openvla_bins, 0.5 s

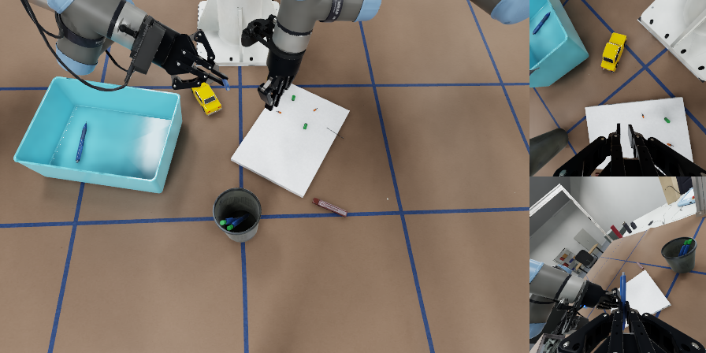R -92 -207 718, 83 37 42, -52 79 34, 9. L 19 -182 850, -18 55 82, 60 -60 53, 20. Camera 802, 5 -41 -91

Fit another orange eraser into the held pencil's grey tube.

128 128 128 128 128 128 1 141 123 152 147 125 93 59
